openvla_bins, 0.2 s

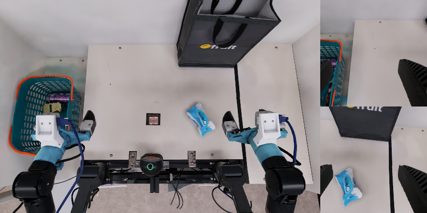R 281 27 638, -2 -60 80, 100 -7 -3, 94. L -285 28 636, 2 -63 78, 100 1 -2, 94. Camera 1095, 0 -21 -98

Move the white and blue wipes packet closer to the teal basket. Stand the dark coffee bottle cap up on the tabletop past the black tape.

126 128 135 125 129 125 255 122 125 136 123 128 126 204
